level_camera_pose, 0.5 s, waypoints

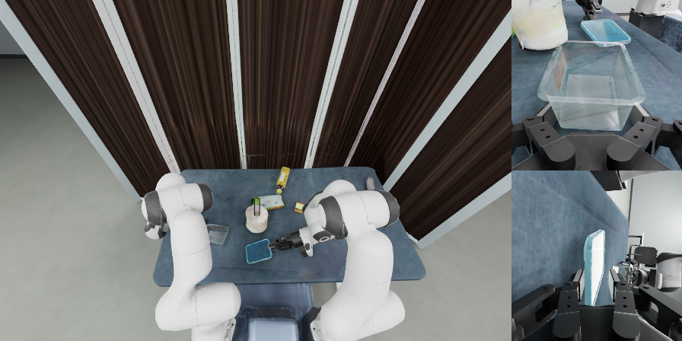R 90 1076 441, -92 36 -14, -36 -93 -6, 30. L -247 1106 514, 87 45 -19, -21 0 -98, 85. Camera 1120, 0 75 67, 100 0 0
R522769360408536486464407494030 L438777378587545481479500402085

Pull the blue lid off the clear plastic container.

R534766367417552479453415478030 L424769382588546484489488401085
